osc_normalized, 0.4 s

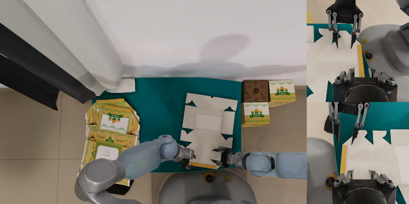R 261 1 43, 7 42 -90, 99 -16 0, 43. L 227 96 57, -27 -51 -82, -96 25 16, 40. Camera 339 294 1400, 14 0 -99, 0 -100 0

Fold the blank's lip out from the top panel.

[0.005, 0.012, -0.054, 0.002, 0.000, 0.000, 0.13, -0.030, -0.039, -0.081, -0.011, -0.001, -0.004, 0.22]
